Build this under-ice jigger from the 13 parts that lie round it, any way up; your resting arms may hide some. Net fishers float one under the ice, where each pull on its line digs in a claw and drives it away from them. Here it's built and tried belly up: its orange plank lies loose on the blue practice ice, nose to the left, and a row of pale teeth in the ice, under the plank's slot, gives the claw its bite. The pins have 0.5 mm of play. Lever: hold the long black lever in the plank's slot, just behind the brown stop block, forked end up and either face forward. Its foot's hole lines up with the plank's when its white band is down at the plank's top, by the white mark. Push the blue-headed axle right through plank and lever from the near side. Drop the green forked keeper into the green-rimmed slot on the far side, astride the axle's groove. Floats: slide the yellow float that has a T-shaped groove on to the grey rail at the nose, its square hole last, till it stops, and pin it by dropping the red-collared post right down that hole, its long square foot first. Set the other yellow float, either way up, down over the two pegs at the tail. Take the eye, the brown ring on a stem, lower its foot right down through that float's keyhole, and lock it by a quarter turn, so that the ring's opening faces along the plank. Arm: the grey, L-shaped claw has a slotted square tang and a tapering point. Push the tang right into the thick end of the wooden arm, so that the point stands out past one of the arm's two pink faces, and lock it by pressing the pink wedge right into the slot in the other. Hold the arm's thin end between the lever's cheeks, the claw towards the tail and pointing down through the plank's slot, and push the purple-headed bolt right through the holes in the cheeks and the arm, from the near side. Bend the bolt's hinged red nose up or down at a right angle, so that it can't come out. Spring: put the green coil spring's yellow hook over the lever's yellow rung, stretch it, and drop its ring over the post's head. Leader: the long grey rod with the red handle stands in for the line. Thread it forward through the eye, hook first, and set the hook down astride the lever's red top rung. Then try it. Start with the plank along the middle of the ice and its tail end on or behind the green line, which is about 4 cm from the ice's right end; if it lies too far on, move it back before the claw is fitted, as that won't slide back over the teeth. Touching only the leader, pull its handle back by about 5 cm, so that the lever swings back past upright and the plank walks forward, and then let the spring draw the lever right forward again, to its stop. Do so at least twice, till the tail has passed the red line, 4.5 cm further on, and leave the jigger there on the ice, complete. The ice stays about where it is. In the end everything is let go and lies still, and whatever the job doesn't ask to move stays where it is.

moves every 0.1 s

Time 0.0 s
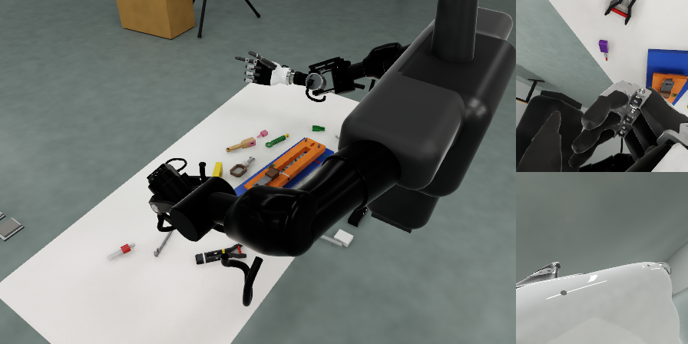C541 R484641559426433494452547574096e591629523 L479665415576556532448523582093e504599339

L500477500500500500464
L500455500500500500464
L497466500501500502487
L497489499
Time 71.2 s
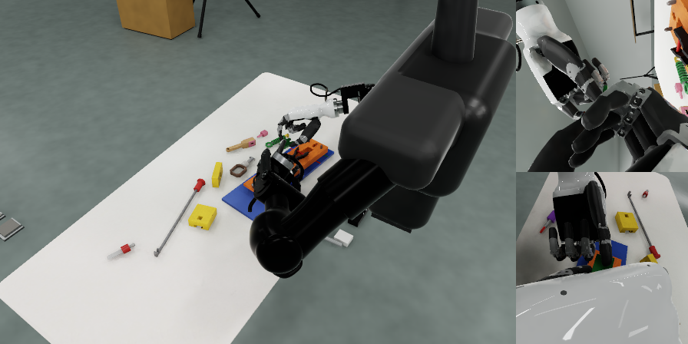C541 R516669478445563444417469547022e628655498 L514669479510481598480596521011e505638362

L500500500500500500495
L500500500500500500495
L500499500500500500495
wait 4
R500500500500500500517
R500500500500500500517
R500500500500500500513
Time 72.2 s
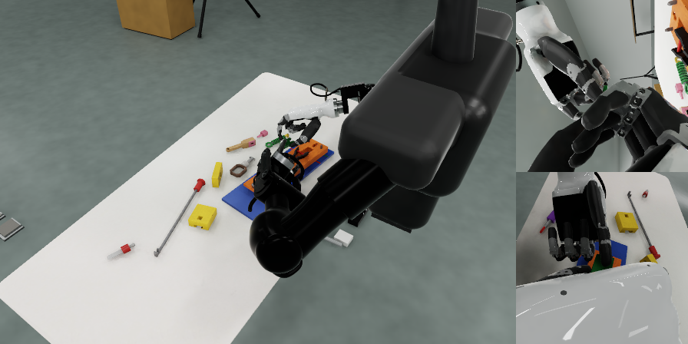C541 R516669479445563444417469547026e628655498 L515669479510481598480596521011e505638362

hold
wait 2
R505489500
R509477501
R511471502e501496510
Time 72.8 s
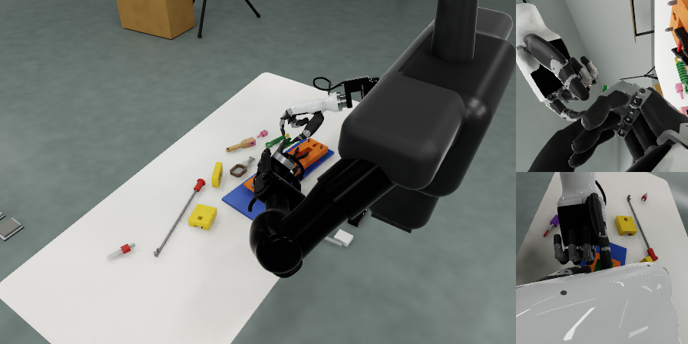C541 R519663479446562444417470547026e628654498 L515669479510481598480596521011e505638362

R511472502e500497509
R506483501
R501494501
hold
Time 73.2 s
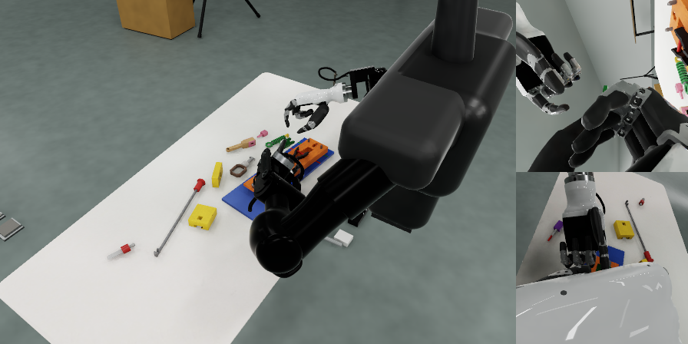C541 R521657479445562444417469547026e629654500 L515669479510481598480596521011e505638362

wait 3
R505510511501502497500e505499501
R515528532503505491500e515497501
R519534536504506489500e517496500
R511520520502504494500e510498500
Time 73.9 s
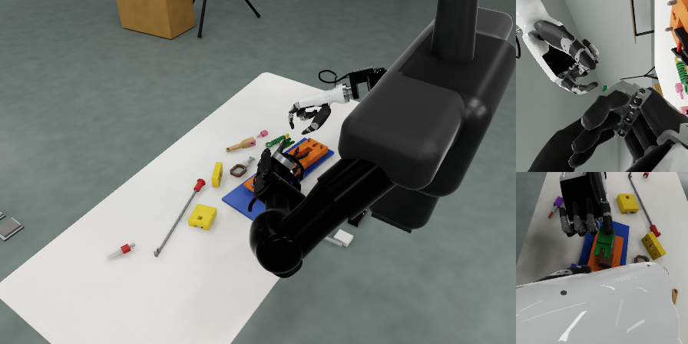C541 R525666489449570450417476551026e633653500 L515669479510481598480596521011e505638362

R503505505
hold
hold
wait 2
L502501502500502502495e499499503
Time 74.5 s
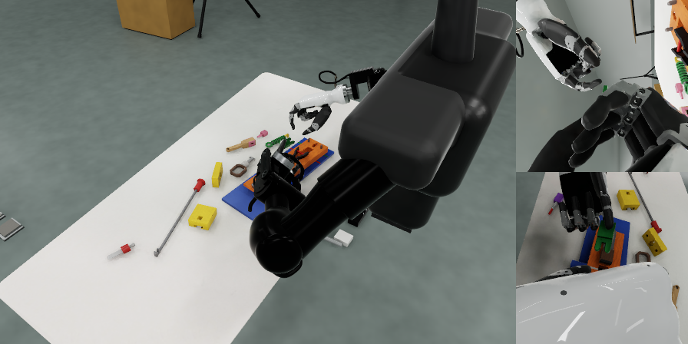C541 R526667490449570450417476551026e633653500 L514669479511481598480596521011e505637363

L507504507500506507495e494497510
L514507514499512515495e488493521
L517508520499518523495e483487532
L517510523498522529495e480481540
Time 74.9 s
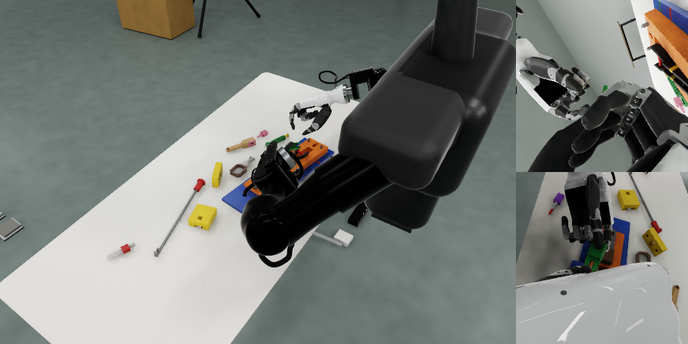C541 R526667490449570450417476551026e633653500 L520675484534490594461589524011e500633372

L511513522498525534495e480474544
L503514520497527538495e482468546
L491515516496527541495e486463546
L480512514495526542495e490460544
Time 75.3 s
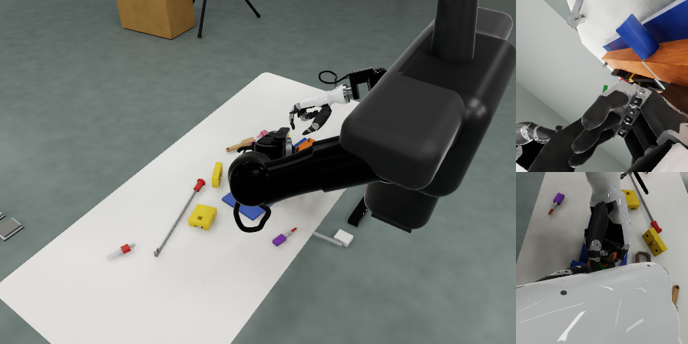C541 R526667490449570450417476551026e633653500 L520685488563525573430560539011e494621388

L470507512495523540495e495460538
L466500511496519535495e499464532
L469496508496515527495e501471523
L481494507498509517495e501482514
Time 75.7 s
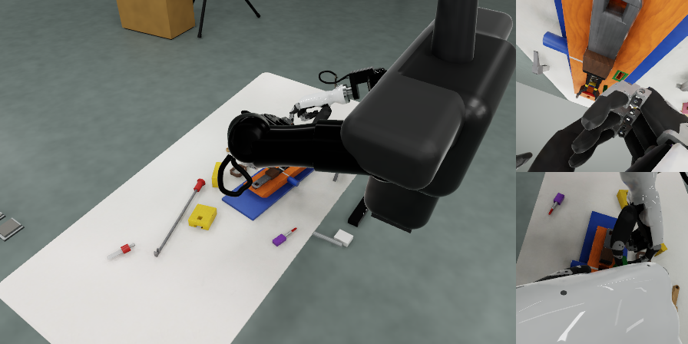C541 R526667490449570450417476551026e633653500 L507687490560558555422530555011e493609399

L493496504500503507495e501492506
L500499502
hold
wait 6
L502505501498506506495e503496509
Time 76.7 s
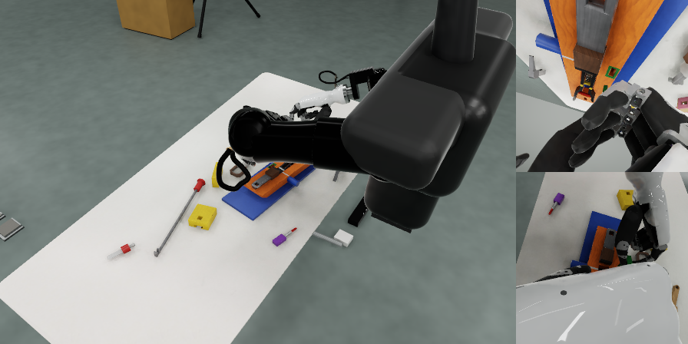C541 R526667490449570450417476551026e633653500 L506687491559562552422526557011e493607402

L505514503495517517495e509490524
L506512506495519519495e511488528
L506502507498510509495e507493516
L503498504500503502495
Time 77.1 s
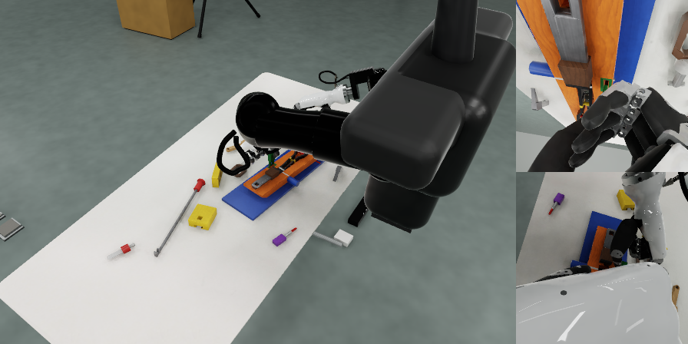C541 R526667490449570450417476551026e633653500 L507691492554574539429516569011e496604409

hold
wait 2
L500502501
L500503501500501501495
L501505500
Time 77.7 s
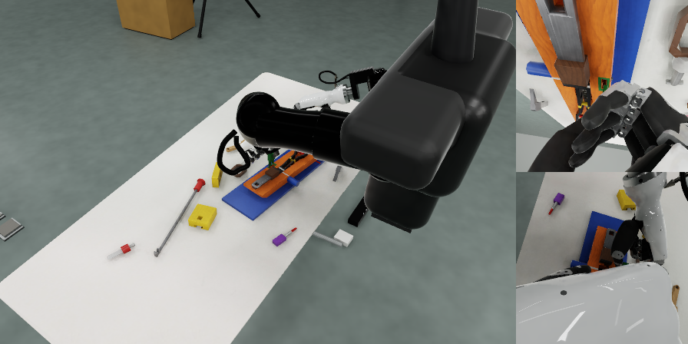C541 R526667490449570450417476551027e633653500 L507691493554575538430515570011e496604409

L501506499
L501506499
L501505499
L501506499
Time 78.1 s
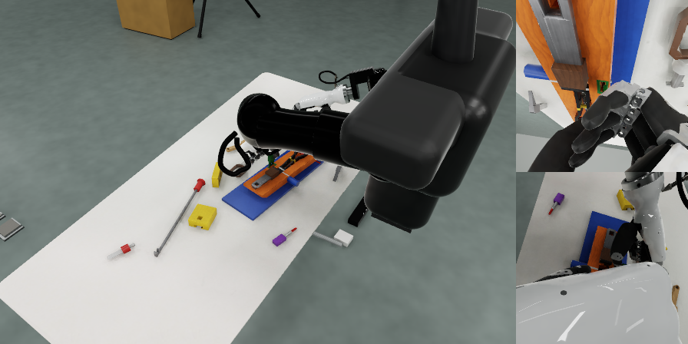C541 R526667490449570450417476551027e633653500 L507692493554575539430514570011e496605409

L500500500
L500500500500500500495
hold
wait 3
L501501498
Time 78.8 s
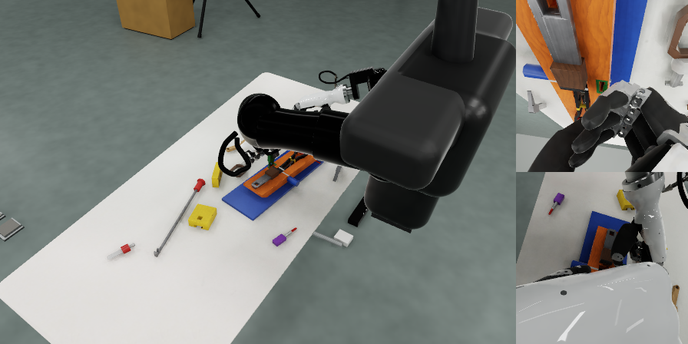C541 R526667490449570450417476551027e633653500 L507692493554575539430514570011e496605410

L502501497
L501501496499500500495
L501501496
L500500498499501500495
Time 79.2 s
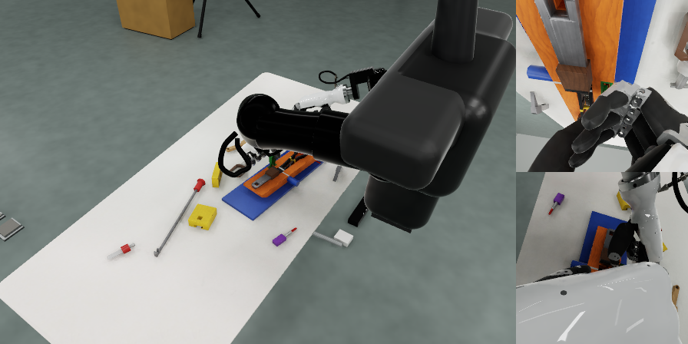C541 R526667490449570450417476551027e633653500 L508693492554575538430515570011e496605409

L500500500499503500495
L499500502500499500495
L498500502500494500495
L499500501500497500495
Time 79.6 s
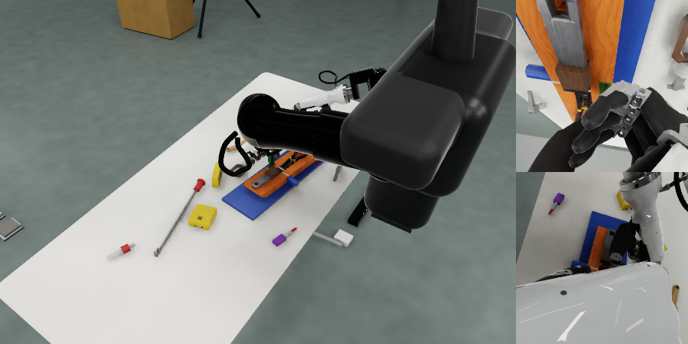C541 R526667490449570450417476551027e633653500 L508693493553575539428515568011e496605410

L499501500500502500495
L498501499500504500495
L498500497500504500495
L498500497500498500495
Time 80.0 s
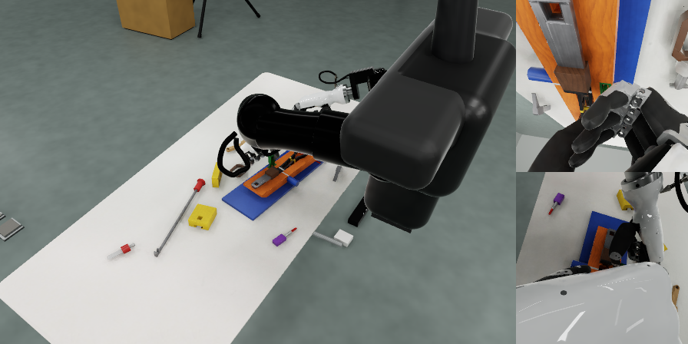C541 R526667490449570450417476551027e633653500 L508693492555575537431515571011e496605409

L499500498500493500495
L501502499500496500495
L502504500499501500495
L502505500499503500495
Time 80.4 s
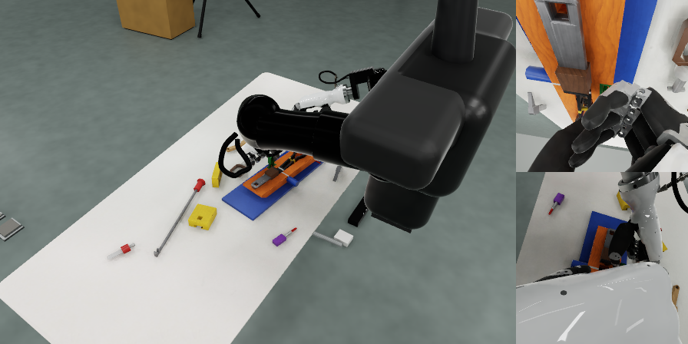C541 R526667490449570450417476551027e633653500 L508694492554575539429515569011e496606409

L501503500
L500503500
L500504500
L501505499
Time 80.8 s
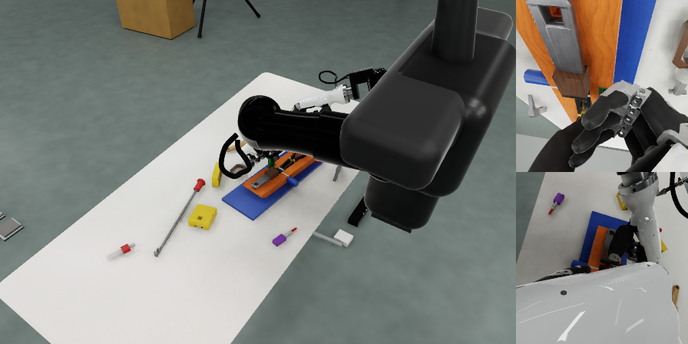C541 R526667490449570450417476551027e633653500 L508695492554575538430515569011e497606410

L501505499
L500504500
L500504500
L501505500
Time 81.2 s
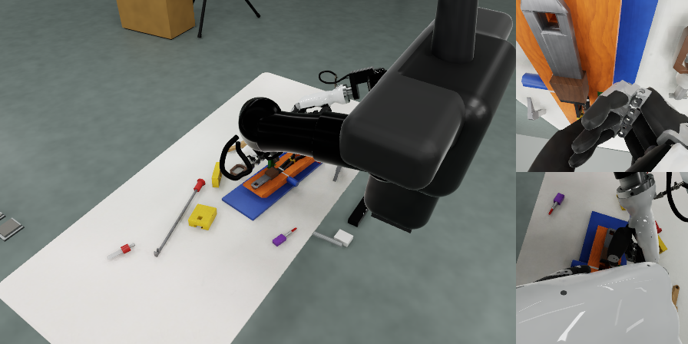C541 R526667490449570450417476551027e633653500 L508696492554575538430515569011e497607410

L501505500
L501505500
L500503500
L501503499
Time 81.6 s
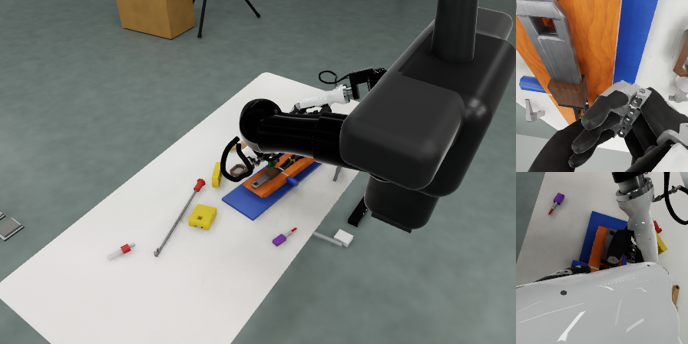C541 R526667490449570450417476551027e633653500 L508697492554575538430515570011e497608410

L500500500
hold
hold
hold
L500500500500500500526
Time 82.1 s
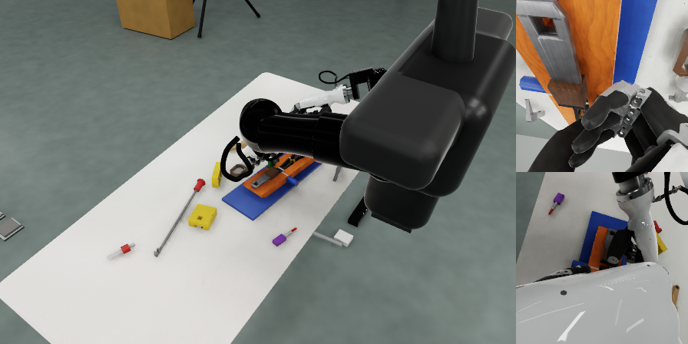C541 R526667490449570450417476551027e633653500 L508697492554575538430515570011e497608410

L500500500500500500526
L500500500500500500514
L500500500500500500505
hold
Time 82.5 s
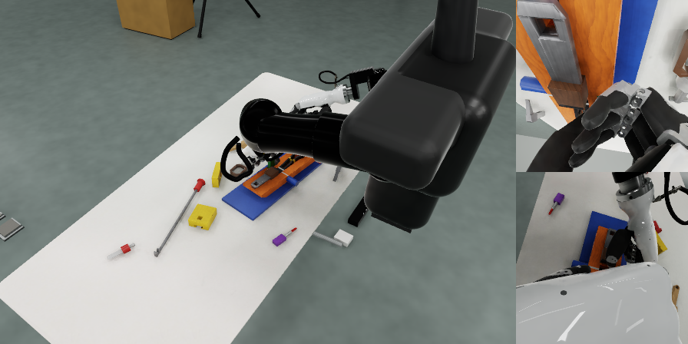C541 R526667490449570450417476551027e633653500 L508697492554575538430515570025e497608410

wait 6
L498492499
L495484499
L491478499
L490477499
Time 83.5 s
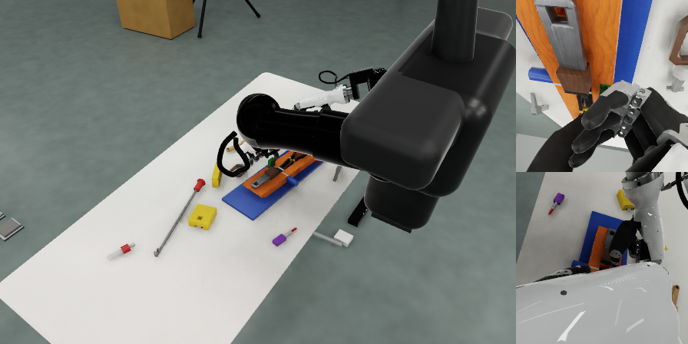C541 R526667490449570450417476551027e633653500 L506692492554575537430516570025e496604409

L493485500
L496494501
hold
hold
L492495500501500503500e499495499
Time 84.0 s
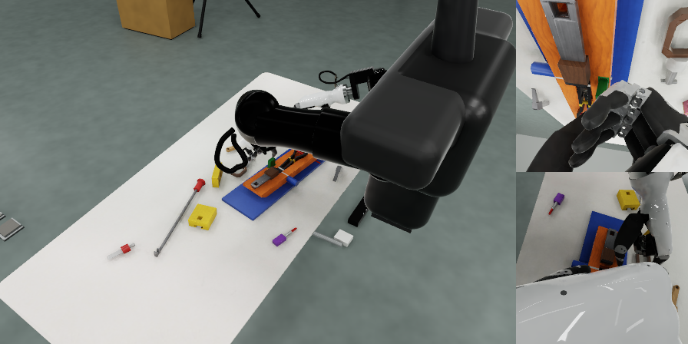C541 R526667490449570450417476551027e633653500 L505689492554575538430515570025e496601408

L473484502501500511500e500484501
L447467505501500521500e502468504
L427446508501500529500e506455505
L416423510503499534500e511447503
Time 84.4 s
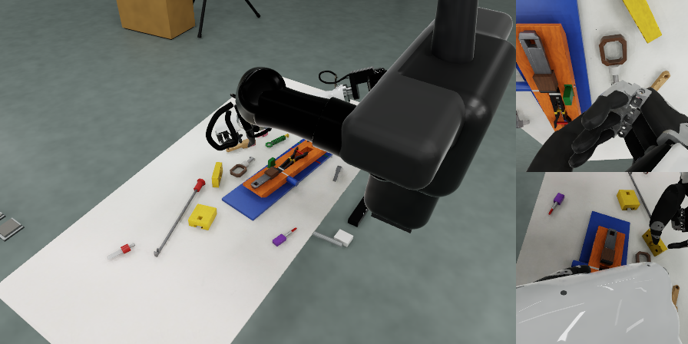C541 R526667490449570450417476551027e633653500 L482676492528589537429493570025e497589409

L415405509504498537500e515444500
L422394506505497536500e519446497
L436395503506497532500e520452495
L455409501505497525500e518463494
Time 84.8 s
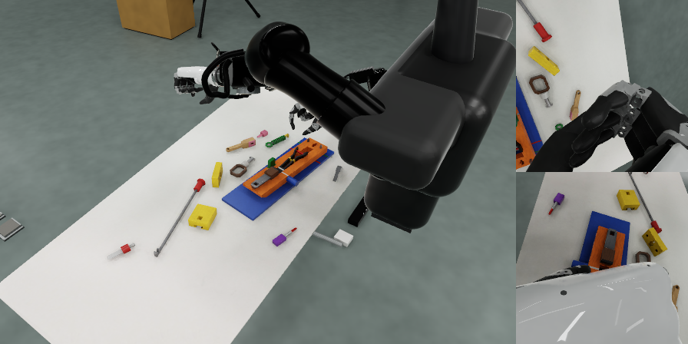C541 R526667490449570450417476551027e633653500 L453638493483589542437458565025e504570409

L475439500504498516500e512477495
L490473500502499507500e506490497
L498494499
hold
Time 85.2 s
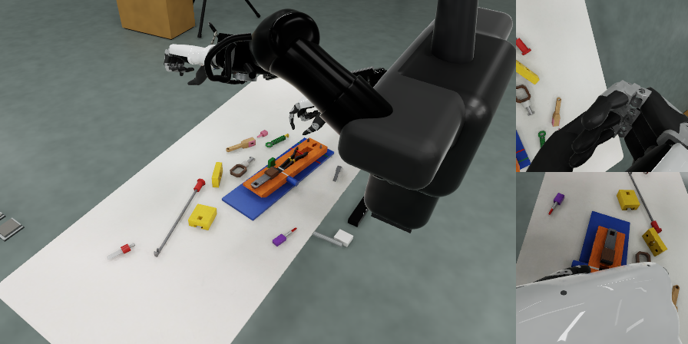C541 R526667490449570450417476551027e633653500 L449627493474586544441450563025e506565408

hold
hold
hold
R500493500500500500540
R500485500500500500540
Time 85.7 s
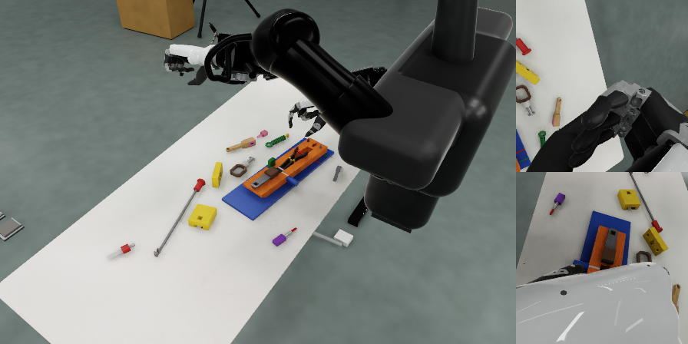C541 R526666490449570450417477551054e633653500 L449627493474586544441450563025e506565408

R499487499500500501540
R499494499500500501528
R500499500500500500514
R500499500500500500505
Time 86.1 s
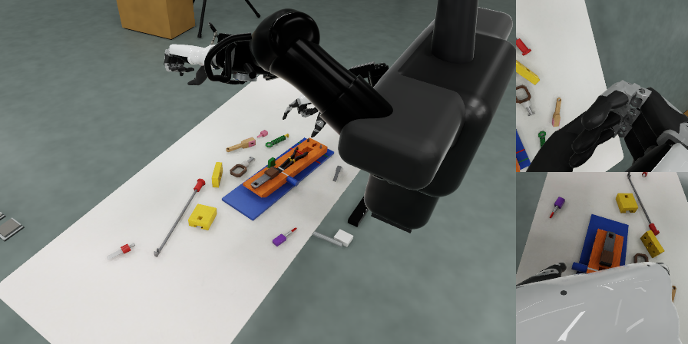C541 R526663490449570450417476551087e632653501 L449627493474586544441450563025e506565408

hold
hold
R499499498500499500500e498500501
R499499494499497500500e498499504
R498499488497495500500e497497508
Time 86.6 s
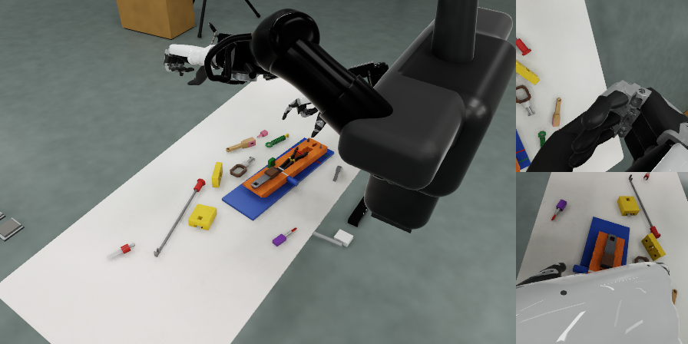C541 R526663488450569447416477549087e631653502 L449627493474586544441450563025e506565408

R498499483496493500500e497496511
R499499479495491500500e496494514
R501499475494489499500e495492517
R503499473493488498500e493491520
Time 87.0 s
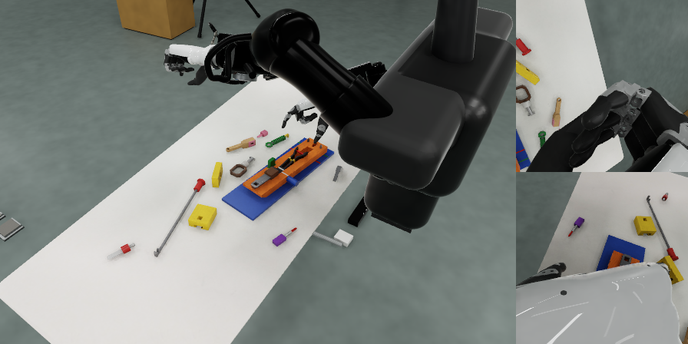C541 R526662478459564435410482539087e630650507 L449627493474586544441450563025e506565408

R504499472493488497500e493489522
R507499473492487496500e492486523
R510499474491487496500e493484524
R512499477490489494500e493482525
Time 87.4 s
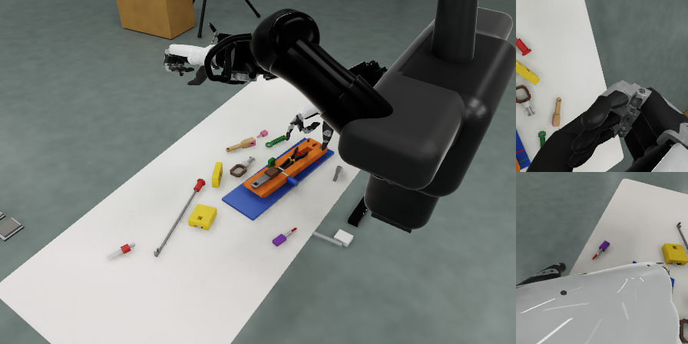C541 R530661466476555420403492523087e627644517 L449627493474586544441450563025e506565408

R514499480490490492500e492479525
R514498486490491492500e493477525
R514497491489493491500e494474525
R513496496489496490500e494473523
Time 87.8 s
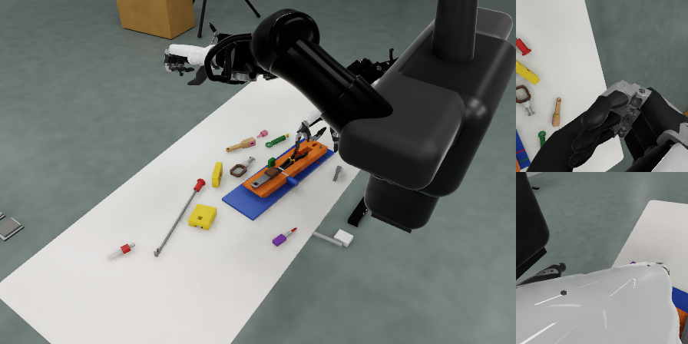C541 R536659459493541409401508511087e624635526 L449627493474586544441450563025e506565408

R511495501490498489500e495471522
R507494506490501489500e495470520
R503491511490504489500e497469518
R500490516490506489500e499469516
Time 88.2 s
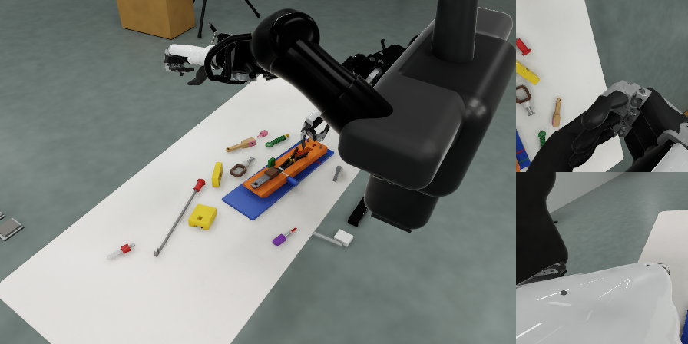C541 R539655460497525403404527510087e622623534 L449627493474586544441450563025e506565408

R496488521490508490500e500468514
R492487525491510491500e501469512
R489486528492512492500e502470510
R487485530492514493500e504471508
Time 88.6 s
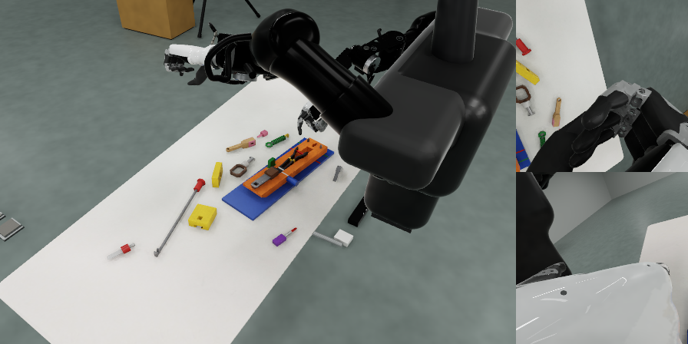C541 R536648469485511402411542518087e623611539 L449627493474586544441450563025e506565408

R485484532492515494500e505472506
R485483534493515495500e505474504
R485483535494514496500e506477503
R486484535494514497500e506479502
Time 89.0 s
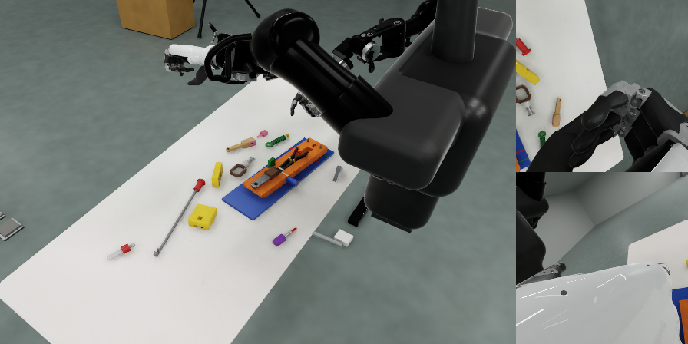C541 R530641482465501406420551530087e625601540 L449627493474586544441450563025e506565408

R487485533494514498500e507482501
R489486530495513499500e506484500
R490488527496511499500e506487500
R493490523498509500500e505490499
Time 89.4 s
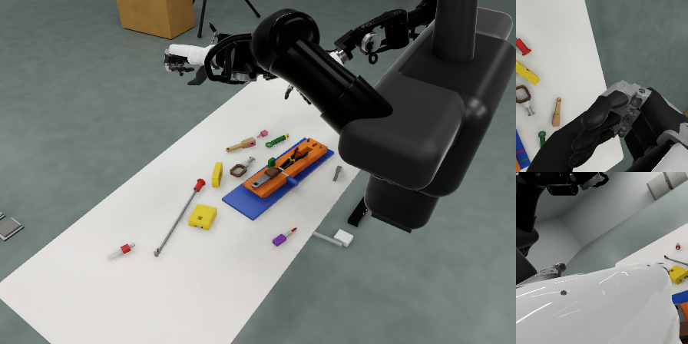C541 R525635493450494413426555539087e627595540 L449627493474586544441450563025e506565408

R495493517499507500500e504493499
R497496510499504500500e502495500
R499498504e501498500
R499500503
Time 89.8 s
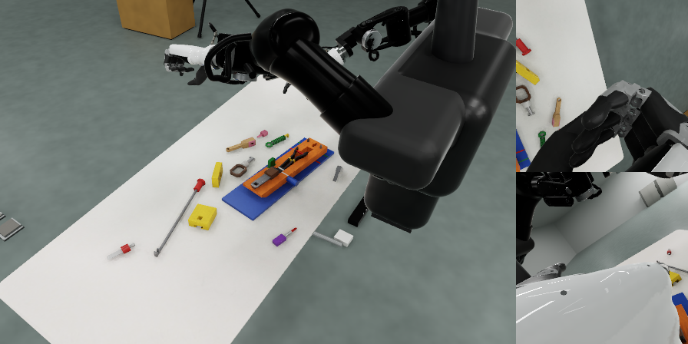C541 R524634496446493416428556542087e628594540 L449627493474586544441450563025e506565408

R500500502
hold
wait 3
R499501500499500499500e499500500
R497504498496502497500e495500501
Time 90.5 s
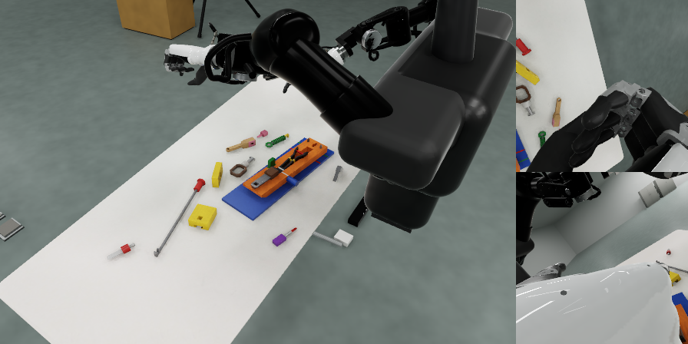C541 R524634497445493417429557541087e627594540 L449627493474586544441450563025e506565408

R494508496493504495500e491501501
R492513495490506493500e486501501
R490518494488507490500e482501501
R490525494487508487500e478500501
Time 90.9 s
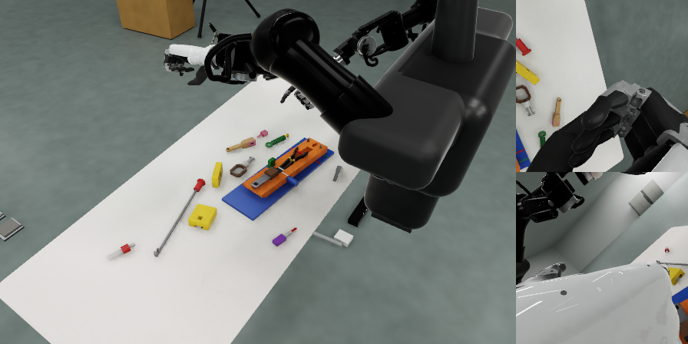C541 R521640495436487424441572537087e622594541 L449627493474586544441450563026e506565408

R491531495487510484500e475499500
R494537497489511481500e474497499
R497542498491511480500e472496498
R501546501494512479500e471495496
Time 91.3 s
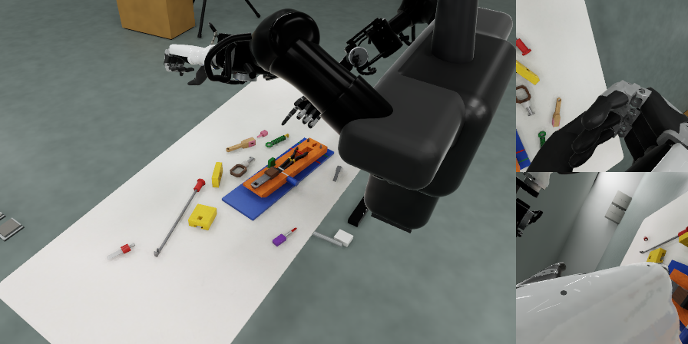C541 R519657495421496438471590531087e611593540 L449627493474586544441450563026e506565408

R506547504496512478500e472494495
R511546508499512478500e473492494
R514543512501512480500e475492493
R516538514503511482500e477492493
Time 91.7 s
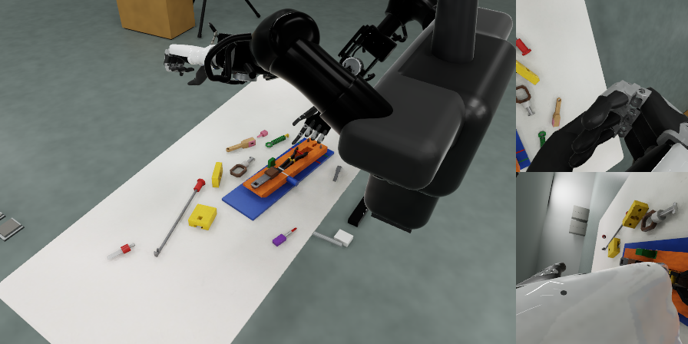C541 R524675499413520454506595531087e601590538 L449627493474586544441450563026e506565408

R516532516504509483500e480492493
R514524515504507486500e484493493
R511517513503506490500e488494495
R507510508502503495500e493496497
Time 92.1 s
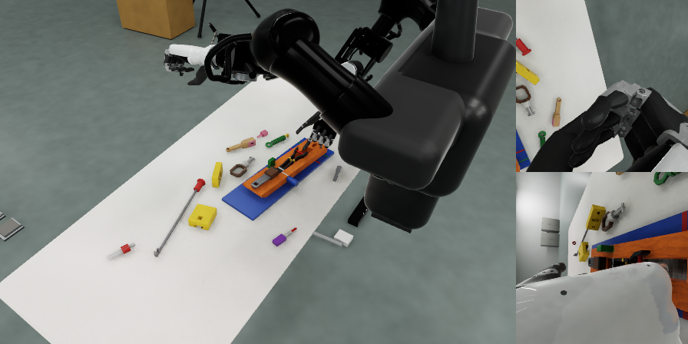C541 R529685504414537464526591533087e596588536 L449627493474586544441450563026e506565408

R503504504e497498498
R500501502
hold
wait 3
R495504495
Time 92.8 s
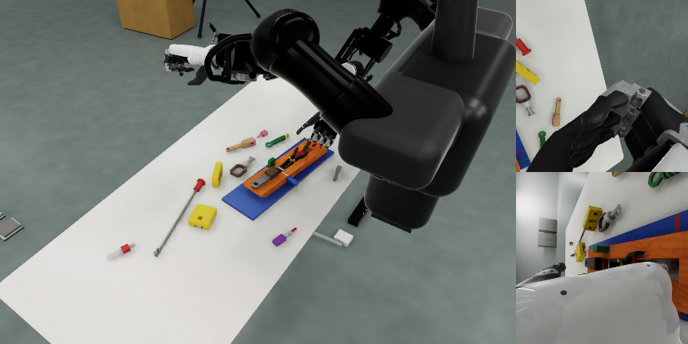C541 R529686505414538465526591534087e594588535 L449627493474586544441450563026e506565408

R490508489
R490509486
R491509487
R493492491
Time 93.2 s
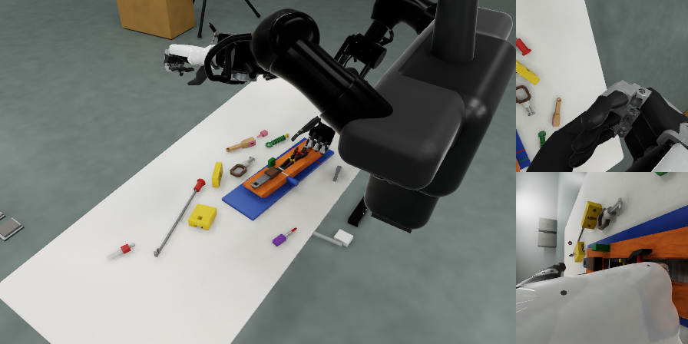C541 R526688500415538465526590534087e590590533 L449627493474586544441450563026e506565408

R495476494
R492468493
R490469491
R487471487
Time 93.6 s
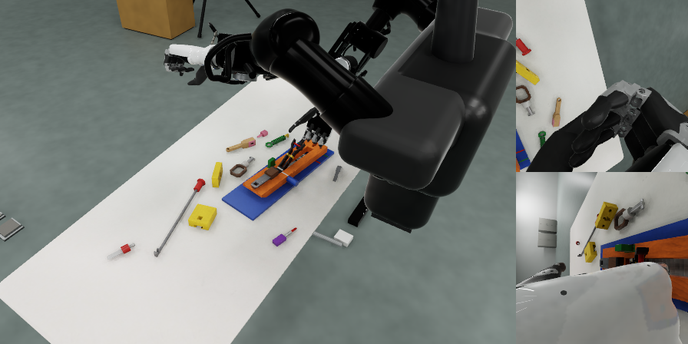C541 R522677497414538465527590533087e590583532 L449627493474586544441450563026e506565408

R485472485e490478489
R483476482e485479485
R481480480
R482486481
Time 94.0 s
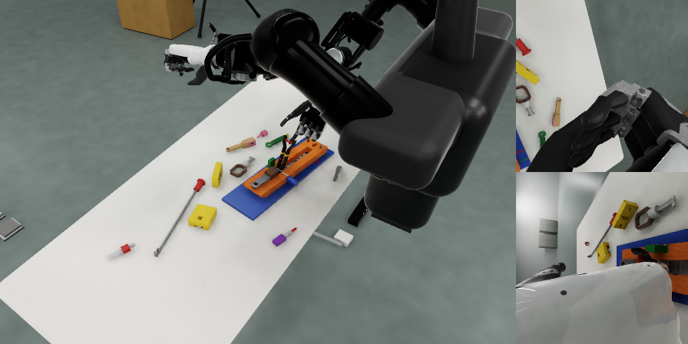C541 R515668490414538465527591533087e585576527 L449627493474586544441450563026e506565408

R484490482
R487493485e484489482
R492496491e487487484
R493497494
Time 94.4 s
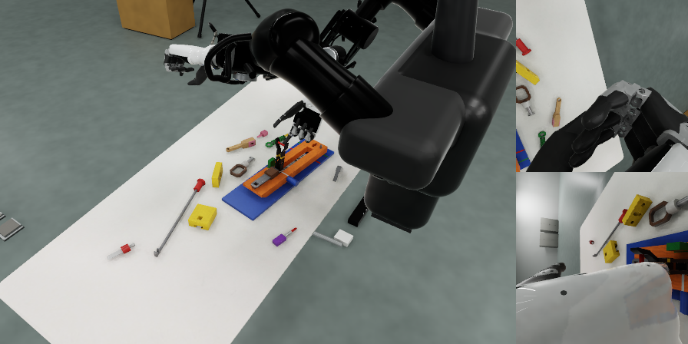C541 R511665484415538465526591533087e580573522 L449627493474586544441450563026e506565408

R493499493
R493499493
R494499494e491493487
R495499495e491492486
